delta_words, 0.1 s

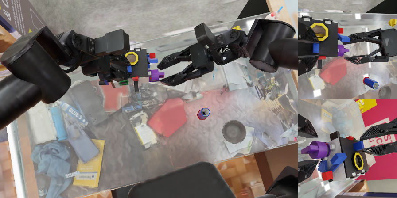R 43 901 265, -85 48 -23, -12 25 96, 47. L -68 827 257, 49 87 6, 9 2 -100, 26. Camera 961, 0 98 20, 100 0 0

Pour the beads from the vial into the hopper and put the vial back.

R right 28 up 22 near 6 tipaway 2 cw 1 open 1 L left 11 up 16 tipaway 0 close 1
